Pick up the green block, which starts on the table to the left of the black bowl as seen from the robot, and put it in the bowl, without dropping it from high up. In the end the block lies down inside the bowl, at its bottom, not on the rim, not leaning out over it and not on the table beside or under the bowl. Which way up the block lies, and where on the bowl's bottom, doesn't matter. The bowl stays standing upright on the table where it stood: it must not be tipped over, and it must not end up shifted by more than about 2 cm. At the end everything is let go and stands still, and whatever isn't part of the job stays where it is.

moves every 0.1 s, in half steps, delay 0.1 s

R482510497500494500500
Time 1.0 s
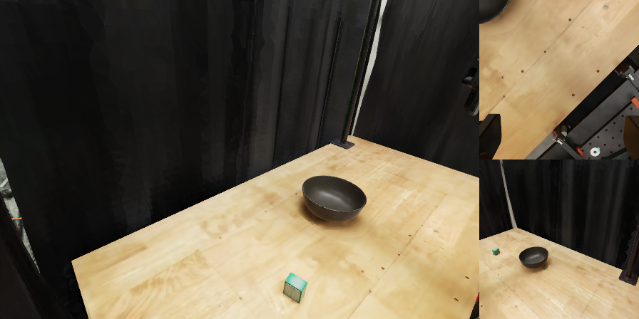C528 R609533348500600503599500486085

R465518492500488500500
R434536486500480500500
R416548480497474499500
R393564475497466499500
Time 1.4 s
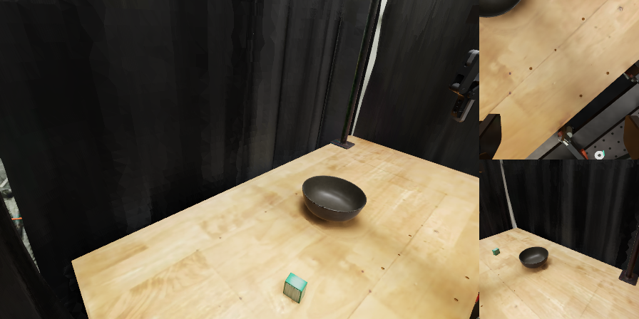C528 R601537347500600503600501495085

R386570472497464499500
R381576470499462498500
R383576471499462498500
R386578472497462499500
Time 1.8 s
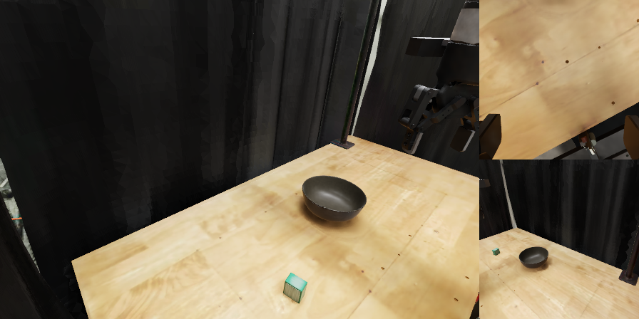C528 R577550342499600503598500521085

R386580472497462499500
R389586473496462498500
R389586473499462498500
R394592474499462498500
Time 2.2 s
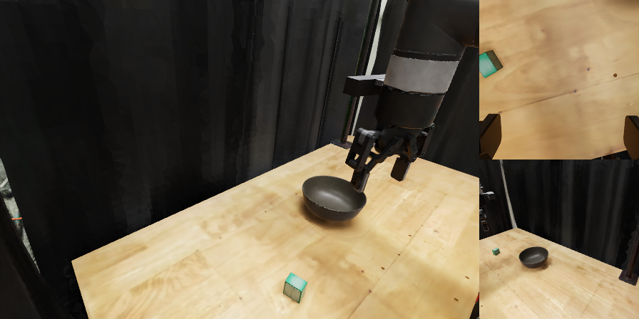C528 R559563338499600501591500541085

R397594475499460498500
R405602477497460499500
R411606478497462499500
R432602482499466498500
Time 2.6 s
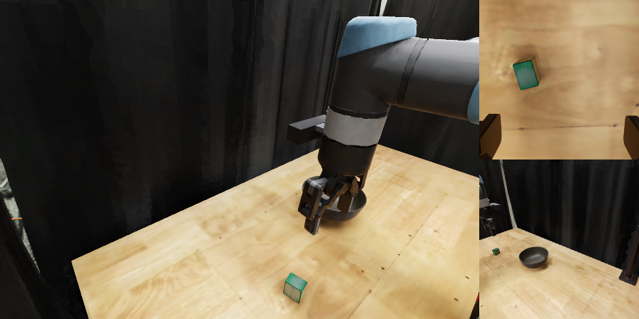C528 R538582333499600500577500564085

R448596486499470498500
R474576492499482498500
R485562495500492500500
R495538496
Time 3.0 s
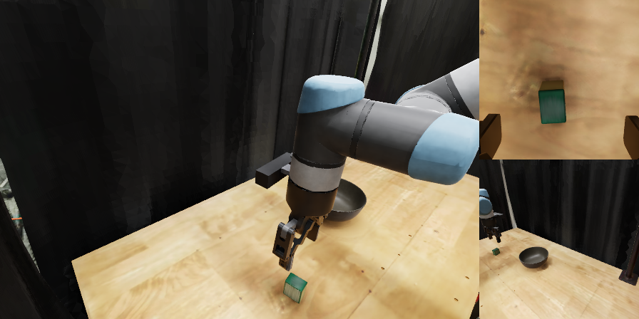C528 R531596332500600500568500574085

R500528496
R502514496
R504510495
R502504496
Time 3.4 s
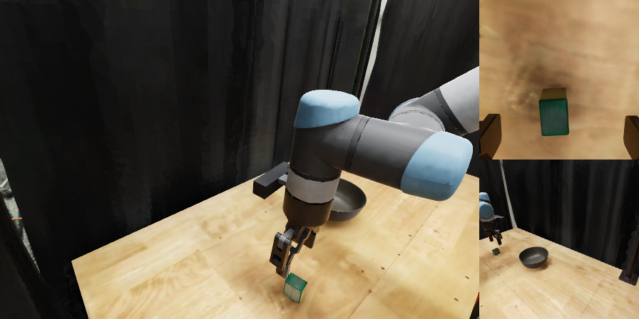C528 R531600332499600501567500574085

R502504496
R502504496
R502504496
R502504496
R502502499
R502502499
